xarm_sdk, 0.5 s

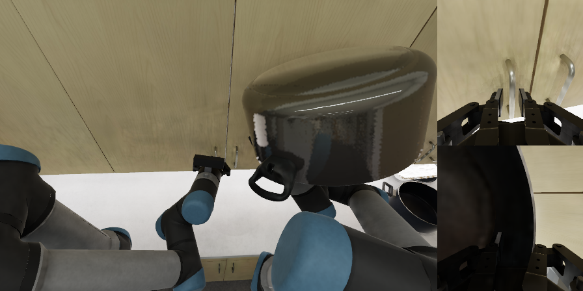R 324 -96 725, 52 57 64, 41 48 -77, 17. L 430 10 437, 88 -17 -44, -18 -98 1, 22. Camera -61 19 1074, 67 -3 -75, -2 -100 2
right.set_servo_cartesian([323.8, -96.2, 724.8, -50.5, 1.0, -41.6])
right.set_gripper_position(170)
left.set_servo_cartesian([430.4, 10.3, 437.5, 179.1, -63.6, -9.8])
left.set_gripper_position(224)

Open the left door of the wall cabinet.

right.set_servo_cartesian([323.6, -96.1, 724.9, -50.5, 0.9, -41.6])
right.set_gripper_position(0)
left.set_servo_cartesian([431.1, 9.5, 438.8, 179.1, -63.6, -9.8])
left.set_gripper_position(5)
